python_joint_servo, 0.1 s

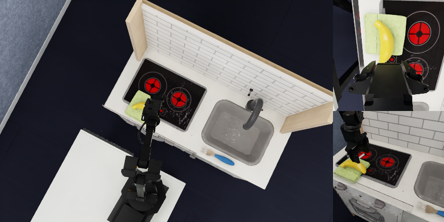R joints 21 15 25 3 49 -75, 290 118 92, 2 0 -100, 100 7 2, 52. Camera 147 0 1445, 11 6 -99, 50 -86 1
arm.servo_j([0.371, 0.262, 0.429, 0.054, 0.860, -1.318])
arm.gripper.move(0.052)

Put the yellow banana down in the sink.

arm.servo_j([0.431, 0.302, 0.393, 0.061, 0.872, -1.272])
arm.gripper.move(0.053)
